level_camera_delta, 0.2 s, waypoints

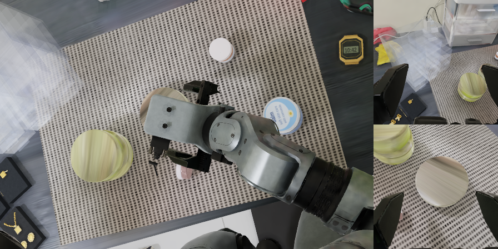R -260 718 67, -73 65 20, 28 2 96, 81. L -509 546 -67, 10 27 96, 99 -3 -10, 82. Camera 771, -33 94 8, 94 33 0

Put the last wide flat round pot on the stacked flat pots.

R496509504500500500501 L500500500500500500500
